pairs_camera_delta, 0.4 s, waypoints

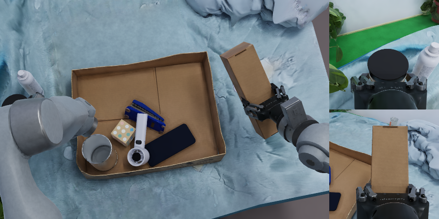R 244 -52 1123, -30 -46 84, 87 -50 4, 73. L -433 8 1227, -71 -4 70, 36 -88 31, 84. Camera 1261, 0 -33 -94

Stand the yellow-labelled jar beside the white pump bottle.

R: position x=+0 y=+0 z=+0 rotation rx=-0.1 ry=+0.0 rz=-0.1 grip=-7 | L: position x=-5 y=+11 z=+33 rotation rx=+0.4 ry=-1.2 rz=+1.2 grip=-41
